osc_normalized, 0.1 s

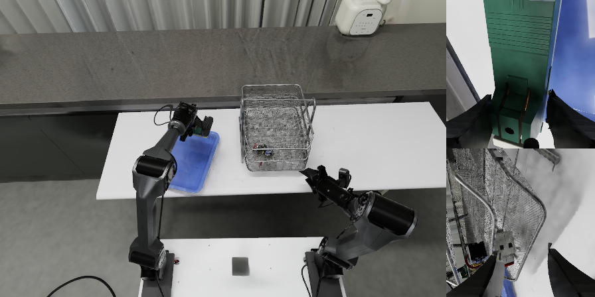R 291 -271 99, 79 42 -44, -40 -20 -90, 36. L 509 196 136, 44 11 -89, -87 31 -39, 43. Camera -165 43 956, 56 1 -83, -1 -100 -2

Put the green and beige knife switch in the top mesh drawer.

[0.000, 0.000, 0.000, 0.000, 0.000, 0.000, 0.29, -0.079, -0.095, 0.075, -0.008, -0.015, -0.029, 1.00]
